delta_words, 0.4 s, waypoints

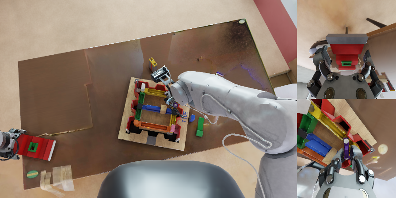R 98 900 271, -14 97 17, 83 2 55, 19. L -572 984 80, 0 100 -1, 19 1 98, 104. Camera 1005, 0 96 28, 100 0 0

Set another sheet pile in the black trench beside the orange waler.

R tipaway 0 open 1 L right 0 tipaway 0 close 59
